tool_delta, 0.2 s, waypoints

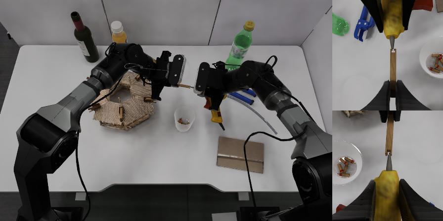R 117 681 384, -44 85 28, 20 -21 96, 23. L 30 673 404, 55 82 14, -24 32 -91, 6. Camera 859, 0 91 42, 100 0 0

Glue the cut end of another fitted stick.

R500500500500500500477 L487498492500500500494
